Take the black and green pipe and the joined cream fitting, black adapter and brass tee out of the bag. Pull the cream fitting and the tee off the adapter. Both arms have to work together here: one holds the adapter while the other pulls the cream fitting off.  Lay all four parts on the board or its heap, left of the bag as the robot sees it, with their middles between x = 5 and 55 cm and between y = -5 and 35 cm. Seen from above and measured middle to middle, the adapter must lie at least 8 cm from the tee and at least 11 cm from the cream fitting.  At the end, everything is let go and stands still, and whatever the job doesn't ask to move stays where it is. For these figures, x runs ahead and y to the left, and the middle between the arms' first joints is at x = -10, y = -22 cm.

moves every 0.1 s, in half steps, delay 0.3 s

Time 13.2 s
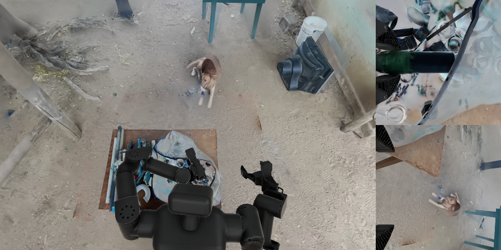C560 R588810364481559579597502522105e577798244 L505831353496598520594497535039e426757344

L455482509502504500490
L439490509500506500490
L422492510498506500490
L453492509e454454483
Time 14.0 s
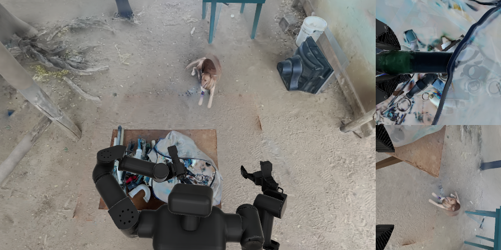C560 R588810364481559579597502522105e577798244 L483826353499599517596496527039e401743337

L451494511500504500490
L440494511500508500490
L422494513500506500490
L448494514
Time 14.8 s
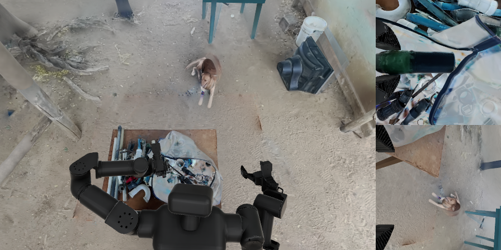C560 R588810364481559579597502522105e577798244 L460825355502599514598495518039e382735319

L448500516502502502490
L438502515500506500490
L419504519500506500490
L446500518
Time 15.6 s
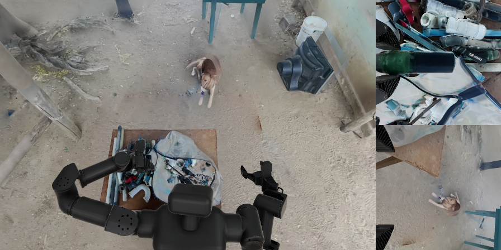C560 R588810364481559579597502522105e577798244 L438827358504599511599495510039e373733304

L446508516500502502490
L438514517500508500490
L419518523500506502490
L446510518
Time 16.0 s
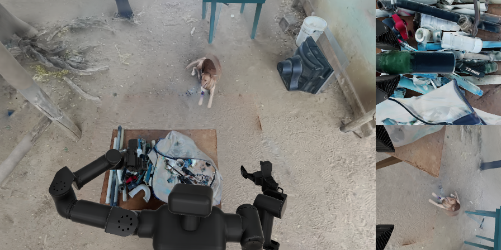C560 R588810364481559579597502522105e577798244 L426829361505599510600494507039e372733301

L450516517500504502490
L444528516498508502490
L440530515e503512508
L455536511500502502490e503516506
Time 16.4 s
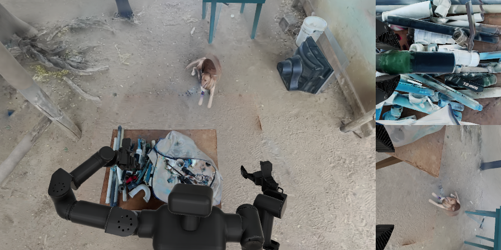C560 R588810364481559579597502522105e577798244 L415832363506599509600493502039e372733300

L467540510
L475528505
L485526506
L487530505
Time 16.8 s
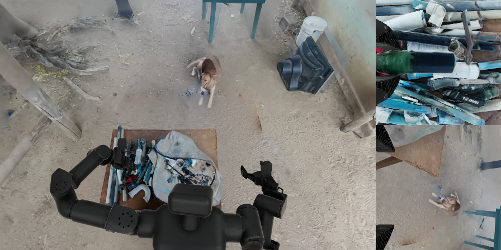C560 R588810364481559579597502522105e577798244 L406840365506600507600494500039e372735302

L488530503
L490524503
L493518505
L494516503
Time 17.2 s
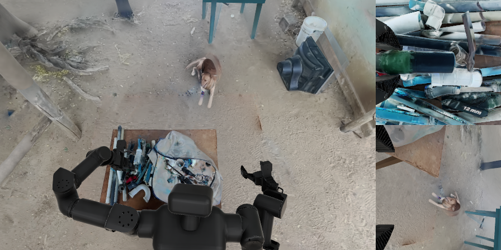C560 R588810364481559579597502522105e577798244 L404845366506600507600494500039e373736303

L494514503
L494512503
L496512504
L496512504
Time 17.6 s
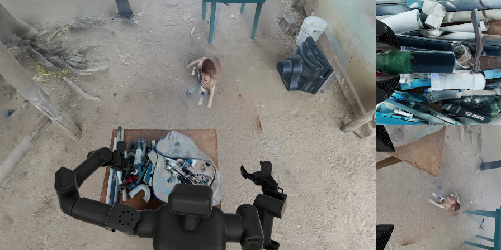C560 R588810364481559579597502522105e577798244 L404848366506600508600494500039e373737304

L496512502
L498506502500502502516
L498502502500502502516
L498500504500502502514
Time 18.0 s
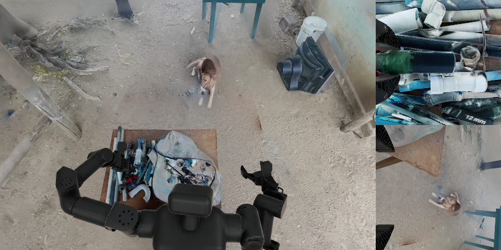C560 R588810364481559579597502522105e577798244 L404851366506600508600494500039e374738305

L496500504500502502507
L496500504
L496500504
hold
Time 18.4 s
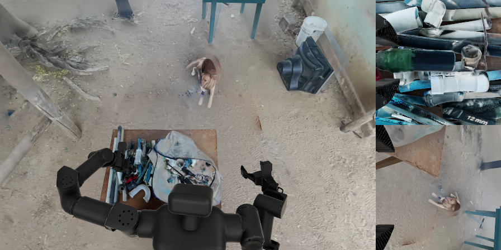C560 R588810364481559579597502522105e577798244 L404851366506600507600495499053e374738306

hold
hold
hold
hold
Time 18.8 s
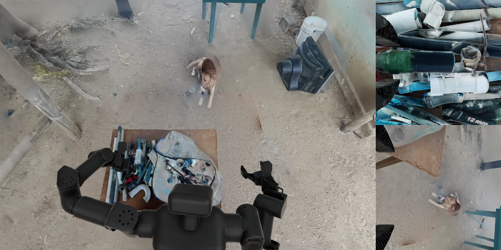C560 R588810364481559579597502522105e577798244 L403851366505600507600495499054e374737305

hold
L502470498500504500500
L505442494500510502500
L525416493500518504500
L546406487497526506500
L562426487498524504500
L566454487500518504500
L568470481498518504500
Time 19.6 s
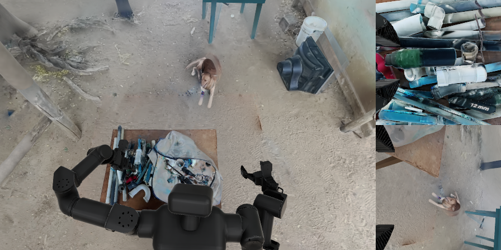C560 R588810364481559579597502522105e577798244 L407837363502600504599498487054e373735305

L544482489498512502500
L544488487498510502500
L556486482498512504500e512512521
L575484478498516504500e517514530
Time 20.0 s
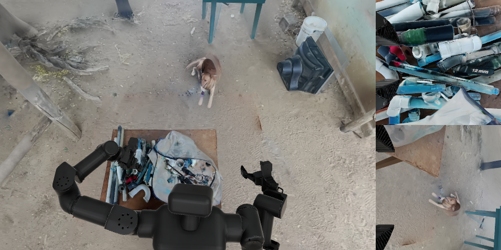C560 R588810364481559579597502522105e577798244 L419829361501600503597500476054e375733308

L550492485498510502500
L548492485498510502500
L556488482498512504500
L573484476496516502500
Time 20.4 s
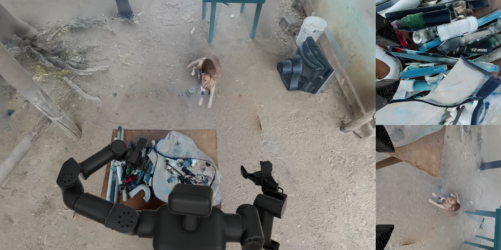C560 R588810364481559579597502522105e577798244 L430826358498600502595502469054e377734313

L546490485498510502500
L544494483498510502500
L555494476498512504500
L572490470496516504500
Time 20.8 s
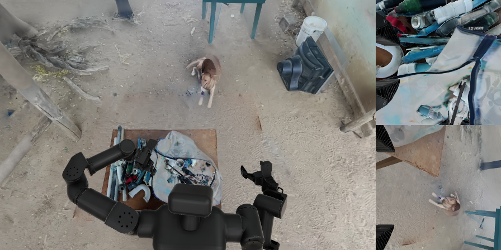C560 R588810364481559579597502522105e577798244 L441824355496600500592504461054e381734319

L544494481498510502500
L543498479498510502500
L553500472498512504500
L568498463496516504500
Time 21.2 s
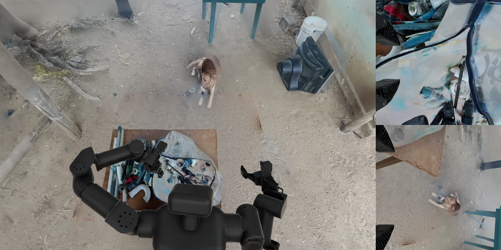C560 R588810364481559579597502522105e577798244 L452822351494600499589505454054e388734327

L541500474498510504500
L541504472498510504500
L552506466498512504500e550482542
L565504457496516504500e565476549
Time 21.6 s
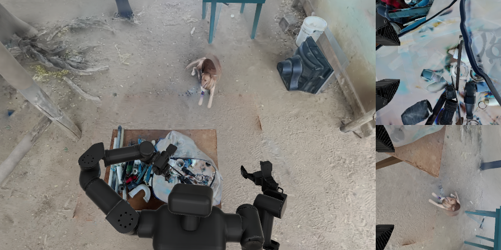C560 R588810364481559579597502522105e577798244 L462821347492600499585506447054e394734333

L537500476498510504500
L537502476498510504500
L550504469498512504500
L565504461498516504500e582480539
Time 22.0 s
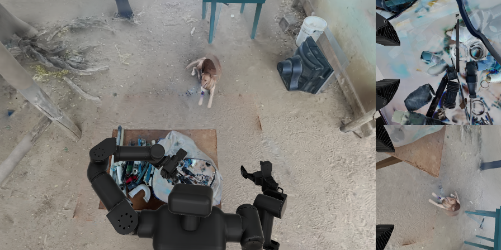C560 R588810364481559579597502522105e577798244 L472822341490599498580507440054e404732340

L541502476498508504500e559468527
L536500482500510504500
L549504475500512504500
L562504463497514506500
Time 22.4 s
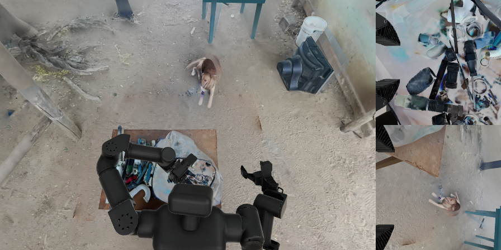C560 R588810364481559579597502522105e577798244 L483822335488599497575507434054e416730346

L541504476498508504500e561484515
L539514476498510502500e561490511
L541526474500512504500
L553534462497514506500
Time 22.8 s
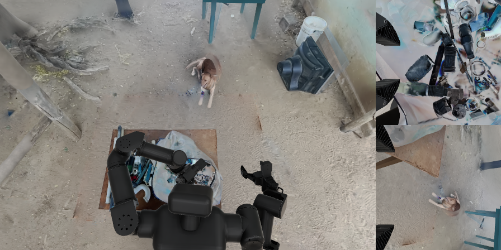C560 R588810364481559579597502522105e577798244 L493822330485599496569508428054e429729350

L531524477498508504500
L516532484
L510544485
L509548477
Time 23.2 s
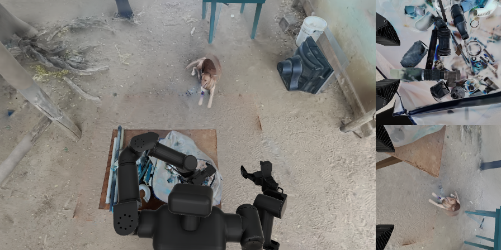C560 R588810364481559579597502522105e577798244 L501827325483598497563509423054e441731351

L508540483e510546497
L506532487e506544497
L506526487
L503520492
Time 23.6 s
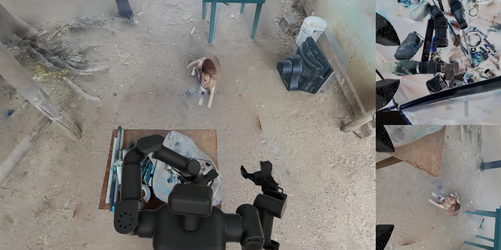C560 R588810364481559579597502522105e577798244 L503836322482598498563509423054e445737351

L501518494
L499516494
L499514494
L496514496e496522496
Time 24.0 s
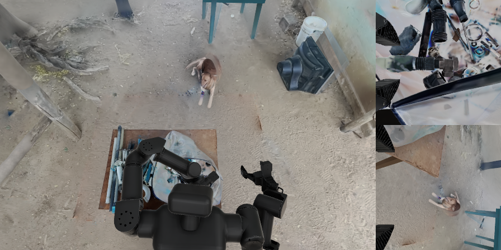C560 R588810364481559579597502522105e577798244 L504839321483598497563509423054e446741351

L496514496e496522496
L499512494
L500506498
hold
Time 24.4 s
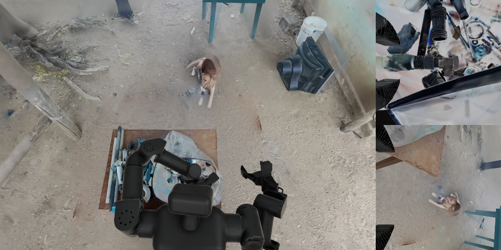C560 R588810364481559579597502522105e577798244 L504841320483598497563509423054e446743350

hold
hold
hold
hold
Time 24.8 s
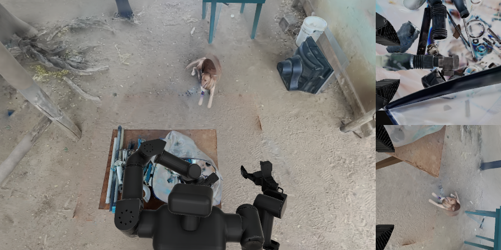C560 R588810364481559579597502522105e577798244 L504842320483598497563509423054e446745350

L492522497
L488544497500502498500
L484552496
L484544496
L488536497e489538489
L490528497e489536489
L496514498
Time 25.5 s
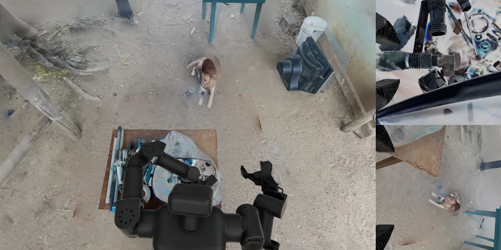C560 R588810364481559579597502522105e577798244 L503851320484599498562508422054e445750349

L498510500
L498512502
L496514500
L496514502
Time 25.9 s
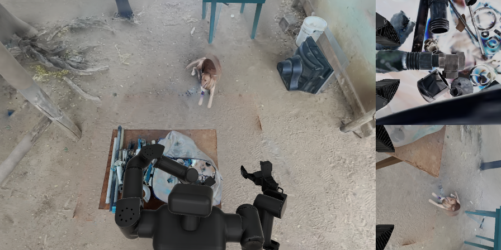C560 R588810364481559579597502522105e577798244 L502855319484599497562508422054e444754348

L496512500e493522491
L496512500e493524491
L498512498
L500506502
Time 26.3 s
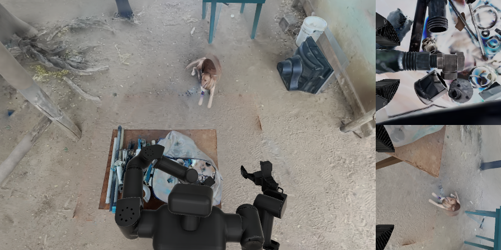C560 R588810364481559579597502522105e577798244 L501857320483599498562509422054e444756347

L500502500500500500460
L500500500500500500460
L500500500500500500460
L500500500500500500463
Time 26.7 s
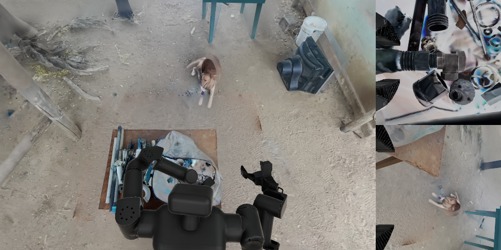C560 R588810364481559579597502522105e577798244 L501859319483599497562508422047e443758346

L500500500500500500463
L498500500500500500463
hold
hold
